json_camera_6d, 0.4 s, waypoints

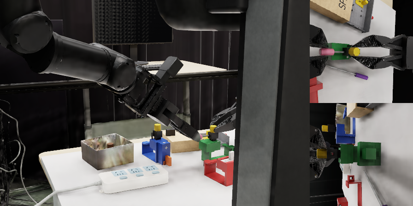R 171 71 1090, -81 48 -33, 46 20 -86, 18. L 111 96 1062, 69 54 48, 46 19 -87, 12. Camera 400, 0 -98 -21
{"right": {"position": [0.171, 0.071, 1.090], "rotation": [0.346, 0.857, 0.382, 0.465, 0.197, -0.863], "gripper": 0.018}, "left": {"position": [0.111, 0.096, 1.062], "rotation": [0.562, -0.818, 0.121, 0.460, 0.187, -0.868], "gripper": 0.012}}

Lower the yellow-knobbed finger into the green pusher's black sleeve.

{"right": {"position": [0.171, 0.071, 1.090], "rotation": [0.347, 0.857, 0.382, 0.463, 0.198, -0.864], "gripper": 0.000}, "left": {"position": [0.119, 0.095, 1.067], "rotation": [0.562, -0.818, 0.123, 0.463, 0.188, -0.866], "gripper": 0.000}}
